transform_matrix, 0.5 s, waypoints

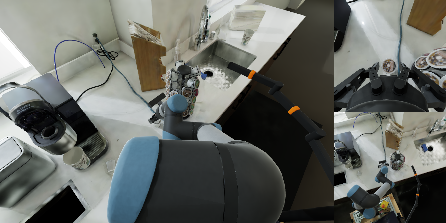R 473 -350 99, 49 -8 -87, -17 -99 -1, 63. Camera 151 1 817, 33 -47 -82, -81 -58 0
matrix: 0.852 -0.172 0.495 0.473 -0.152 -0.985 -0.081 -0.350 0.501 -0.007 -0.865 0.099; gripper: 0.063

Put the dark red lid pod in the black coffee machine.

matrix: 0.851 -0.170 0.496 0.459 -0.149 -0.985 -0.083 -0.348 0.503 -0.004 -0.864 0.119; gripper: 0.068
